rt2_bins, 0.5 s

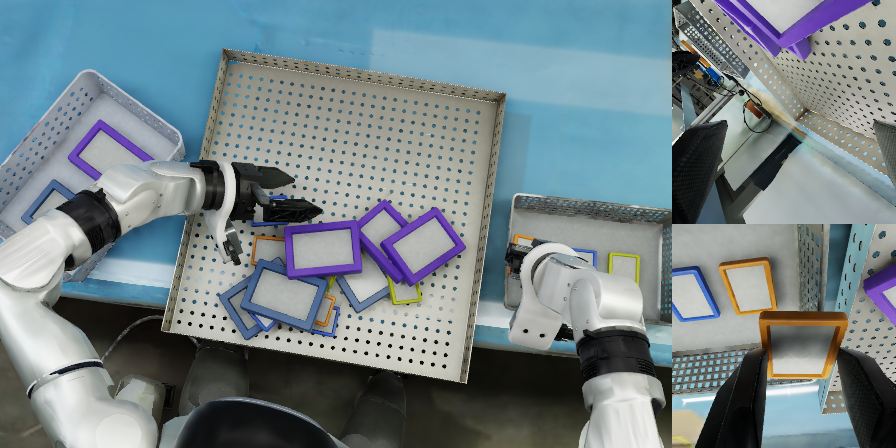R 319 -234 96, 31 6 -95, -4 100 5, 38. L 322 63 93, 29 -82 -50, 50 57 -65, 82. Camera 135 -35 966, 19 5 -98, 25 -97 0

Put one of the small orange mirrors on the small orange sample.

0 131 117 118 123 126 137 190 115 116 124 181 123 78 7
